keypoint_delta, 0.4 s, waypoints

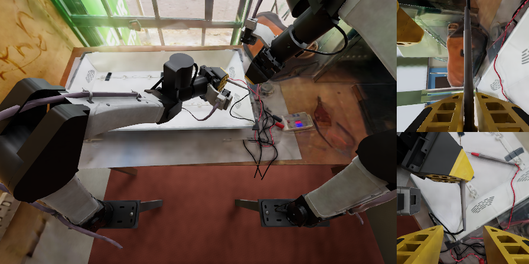R 152 343 321, -42 90 10, 53 16 84, 41. L 86 401 352, 84 23 50, -13 96 -24, 10. Camera 561, 0 93 38, 100 0 0

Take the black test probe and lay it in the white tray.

R577477431505502569541487552 L487475505480539494477564503
